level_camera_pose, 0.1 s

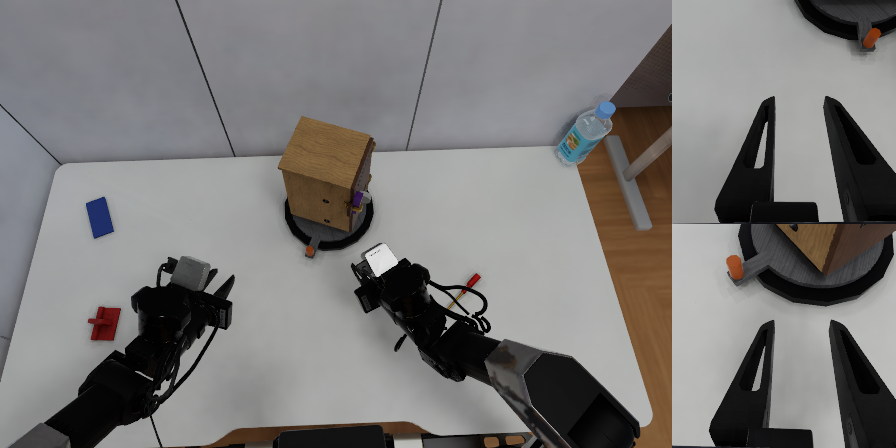R 47 780 285, -45 49 74, 84 -5 54, 35. L -201 741 244, 29 54 79, 94 0 -34, 32. Camera 879, -1 91 42, 100 1 0
R512695321455549574584495554035 L450685311529554579594500466032

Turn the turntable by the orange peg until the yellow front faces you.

R505697323450551570580497560036 L443681308524553581596500471032
